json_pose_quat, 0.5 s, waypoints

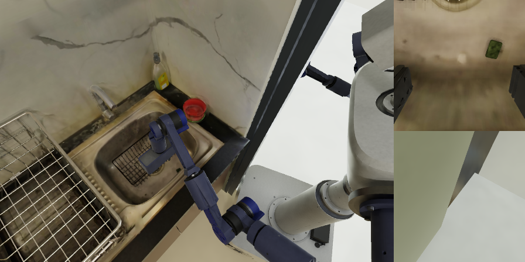R 444 -426 184, 92 0 -39, 11 -96 26, 82. L 583 174 180, 10 -3 -99, -36 -93 -1, 54. Camera 328 415 946, 21 -48 -85, -92 -40 0
{"right": {"position": [0.444, -0.426, 0.184], "rotation": [0.080, 0.825, 0.122, 0.546], "gripper": 0.082}, "left": {"position": [0.583, 0.174, 0.180], "rotation": [0.007, 0.982, -0.183, 0.051], "gripper": 0.054}}

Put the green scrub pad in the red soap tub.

{"left": {"position": [0.549, 0.126, 0.087], "rotation": [-0.004, 0.980, -0.200, -0.015], "gripper": 0.051}}
